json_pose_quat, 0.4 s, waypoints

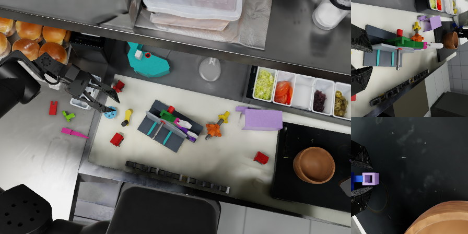R 395 -632 58, 23 -20 -95, 67 74 1, 33. L 367 252 181, -17 -80 -58, -97 23 -3, 27. Camera 153 -9 1110, 23 6 -97, 23 -97 0
{"right": {"position": [0.395, -0.632, 0.058], "rotation": [0.147, 0.356, 0.921, -0.051], "gripper": 0.033}, "left": {"position": [0.367, 0.252, 0.181], "rotation": [0.351, 0.547, -0.701, 0.294], "gripper": 0.027}}

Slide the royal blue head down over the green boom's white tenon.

{"right": {"position": [0.396, -0.631, 0.054], "rotation": [0.145, 0.357, 0.921, -0.052], "gripper": 0.009}, "left": {"gripper": 0.028}}
